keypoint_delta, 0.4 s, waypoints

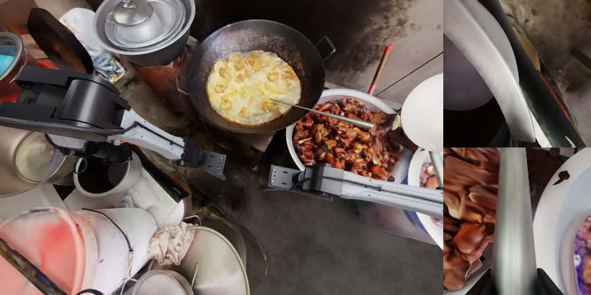R 705 609 1, 19 68 71, 98 -9 -18, 31. L -482 563 143, -15 99 2, 92 13 36, 5. Camera 798, -12 95 30, 99 12 0

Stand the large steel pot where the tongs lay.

R500500500530497494470502505 L515512499563506509464498472
